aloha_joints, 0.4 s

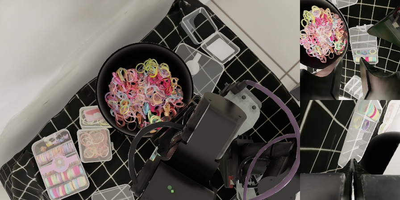R joints 93 108 37 25 36 -61, 109 -37 16, 57 58 -58, 38 45 81, 0. L joints -73 105 85 -40 -4 17, 145 -4 125, 21 -45 -87, -98 -7 -20, 31. Camera 138 68 792, 13 -11 -99, -68 -73 -1
[-1.278, 1.838, 1.477, -0.702, -0.074, 0.292, 0.36, 1.617, 1.890, 0.642, 0.435, 0.633, -1.057, 0.00]

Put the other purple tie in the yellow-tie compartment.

[-1.145, 2.039, 1.814, -1.012, -0.063, 0.775, 0.36, 1.618, 1.897, 0.643, 0.429, 0.613, -1.055, 0.00]
